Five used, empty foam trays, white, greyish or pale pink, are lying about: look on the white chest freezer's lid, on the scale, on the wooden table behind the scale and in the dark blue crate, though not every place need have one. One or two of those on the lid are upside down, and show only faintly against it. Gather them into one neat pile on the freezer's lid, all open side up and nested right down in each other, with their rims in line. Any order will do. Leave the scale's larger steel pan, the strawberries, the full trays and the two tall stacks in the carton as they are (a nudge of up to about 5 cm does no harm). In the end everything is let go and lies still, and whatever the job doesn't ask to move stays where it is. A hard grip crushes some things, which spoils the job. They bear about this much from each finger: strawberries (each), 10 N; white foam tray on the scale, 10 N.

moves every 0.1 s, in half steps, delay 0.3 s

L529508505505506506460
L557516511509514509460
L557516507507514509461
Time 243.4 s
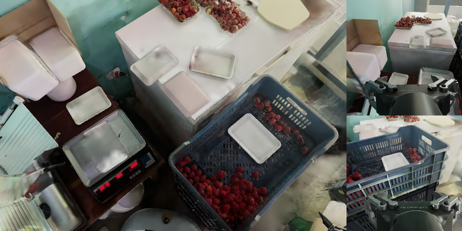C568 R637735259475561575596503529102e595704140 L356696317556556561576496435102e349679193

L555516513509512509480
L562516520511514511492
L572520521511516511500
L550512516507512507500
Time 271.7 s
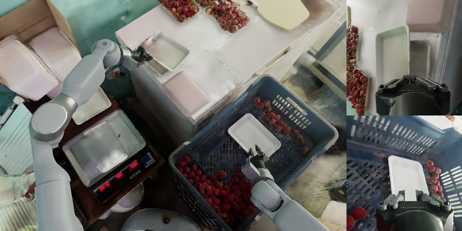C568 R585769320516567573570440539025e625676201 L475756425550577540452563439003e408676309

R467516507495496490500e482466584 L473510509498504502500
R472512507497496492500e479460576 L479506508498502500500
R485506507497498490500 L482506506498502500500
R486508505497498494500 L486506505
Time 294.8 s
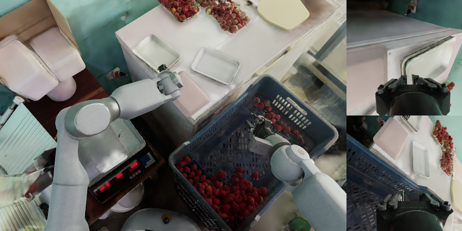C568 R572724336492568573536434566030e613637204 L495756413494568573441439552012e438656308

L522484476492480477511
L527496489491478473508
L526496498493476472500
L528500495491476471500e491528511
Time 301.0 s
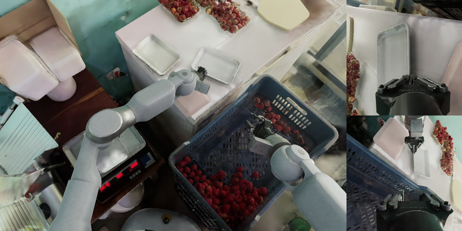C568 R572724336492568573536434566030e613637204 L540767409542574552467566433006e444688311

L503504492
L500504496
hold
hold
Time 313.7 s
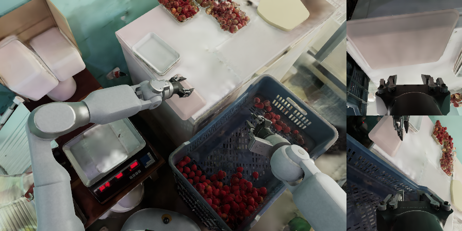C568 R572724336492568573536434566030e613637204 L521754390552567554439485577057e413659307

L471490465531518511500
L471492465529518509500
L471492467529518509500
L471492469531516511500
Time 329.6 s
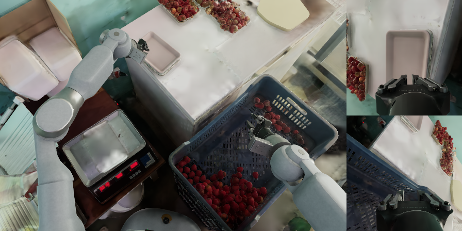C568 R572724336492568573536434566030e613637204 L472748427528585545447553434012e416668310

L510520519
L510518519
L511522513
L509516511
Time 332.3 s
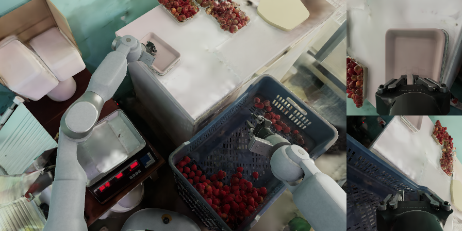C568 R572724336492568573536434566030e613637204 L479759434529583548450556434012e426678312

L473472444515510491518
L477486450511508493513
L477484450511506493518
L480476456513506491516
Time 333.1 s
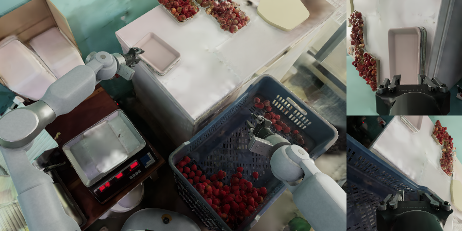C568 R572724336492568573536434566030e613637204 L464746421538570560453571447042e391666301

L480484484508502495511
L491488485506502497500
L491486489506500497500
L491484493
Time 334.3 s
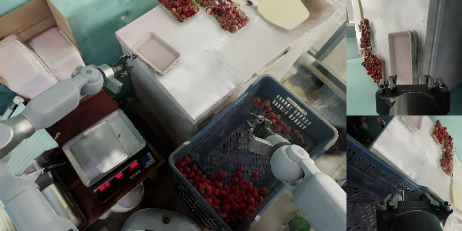C568 R572724336492568573536434566030e613637204 L458743412544563564455577454059e376666292

L500490504
L500490504
L500492504
L500496502
hold
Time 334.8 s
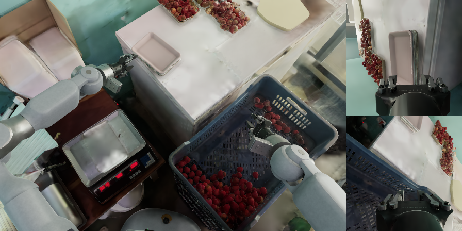C568 R572724336492568573536434566030e613637204 L458742412544563564455577455059e376666292

hold
hold
hold
hold
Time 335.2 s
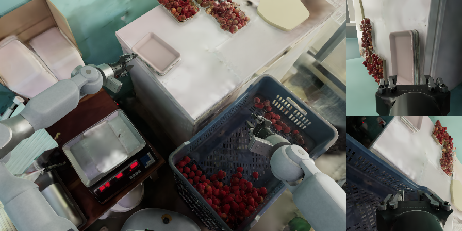C568 R572724336492568573536434566030e613637204 L458742412544563564456577455059e376666292

hold
hold
hold
hold
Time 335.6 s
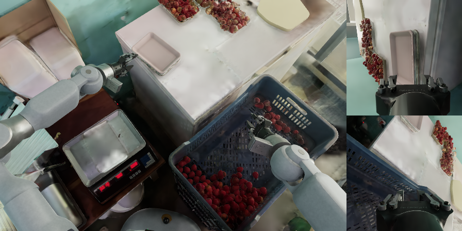C568 R572724336492568573536434566030e613637204 L458742412544563565456577455059e376666292

hold
hold
hold
hold
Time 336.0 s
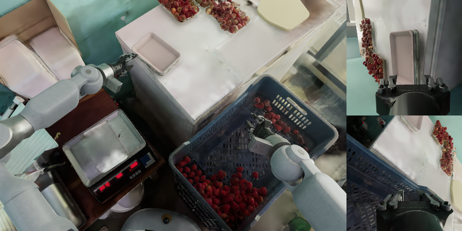C568 R572724336492568573536434566030e613637204 L458742413544563565456577455059e376666292

done
